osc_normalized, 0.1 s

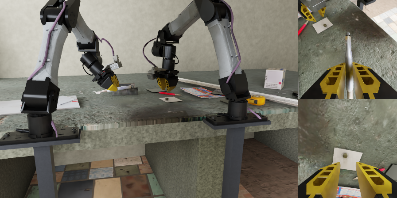R 339 -163 59, 1 8 -100, 92 38 4, 35. L 320 69 75, -31 -64 -71, -89 46 -3, 15. Camera -671 154 265, 95 -22 -24, -23 -97 0

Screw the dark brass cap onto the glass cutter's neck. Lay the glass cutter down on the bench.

[-0.004, -0.002, 0.001, 0.002, 0.002, 0.005, 0.23, 0.000, 0.000, 0.000, 0.000, 0.000, 0.000, 1.00]
